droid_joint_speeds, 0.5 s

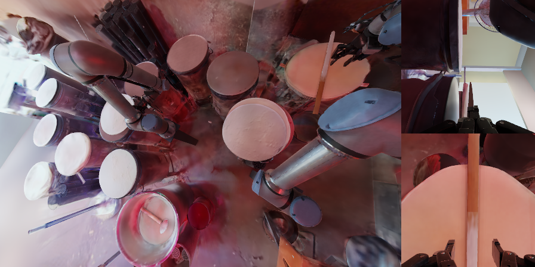R joints 87 -50 60 -100 -90 -13, 765 -357 925, 0 0 -100, -18 98 0, 53. L joints 111 -69 139 -70 -54 -90, -36 749 863, -96 27 0, -1 -1 100, 1. Camera 46 -82 1595, 6 30 -95, 48 -84 -24

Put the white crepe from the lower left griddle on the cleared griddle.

[0.00, 0.00, 0.00, 0.00, 0.00, 0.00, 0.40, -0.81, -0.05, 0.03, 0.01, 0.22, 0.00, 1.00]
